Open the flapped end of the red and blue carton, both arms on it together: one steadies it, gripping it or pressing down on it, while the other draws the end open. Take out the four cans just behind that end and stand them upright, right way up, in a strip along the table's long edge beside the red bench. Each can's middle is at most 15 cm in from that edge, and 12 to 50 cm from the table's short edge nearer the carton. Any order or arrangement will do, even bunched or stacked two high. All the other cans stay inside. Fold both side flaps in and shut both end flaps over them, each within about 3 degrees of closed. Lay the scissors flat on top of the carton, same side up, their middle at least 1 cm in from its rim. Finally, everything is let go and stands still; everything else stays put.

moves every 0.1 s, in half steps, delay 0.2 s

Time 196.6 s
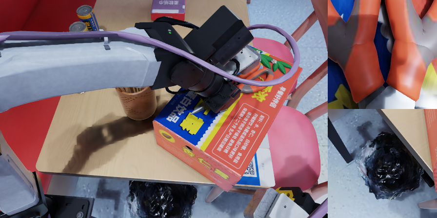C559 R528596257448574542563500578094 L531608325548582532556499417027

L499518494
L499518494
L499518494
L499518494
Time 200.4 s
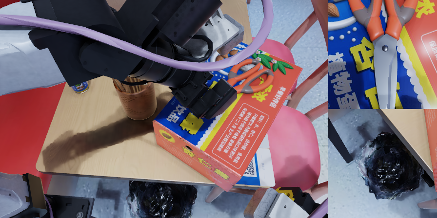C559 R528596257447574542563500578094 L517582315554576537557500418094

hold
hold
hold
hold
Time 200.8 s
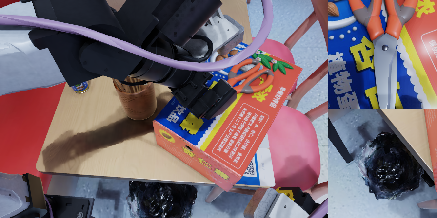C559 R528596257447574542563500578094 L517583315553576537557500418094

hold
hold
hold
hold
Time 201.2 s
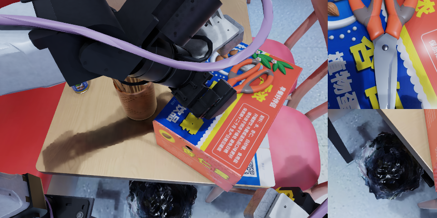C559 R528596257447574542563500578094 L516583315553576537557500418094

hold
hold
hold
hold
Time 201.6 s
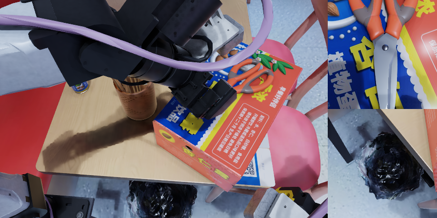C559 R528596257447574542563500578094 L516583315553576537557500418094

done
